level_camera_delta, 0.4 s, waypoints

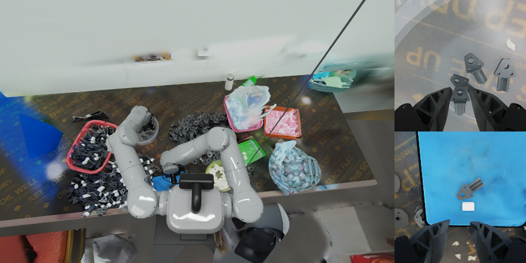R -124 1291 363, 0 100 0, -98 0 -21, 31. L -323 1315 702, -6 98 20, -53 14 -84, 23. Camera 1358, 1 89 46, 100 -2 0

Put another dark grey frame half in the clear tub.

R487513491500500500501 L504505500500501500477
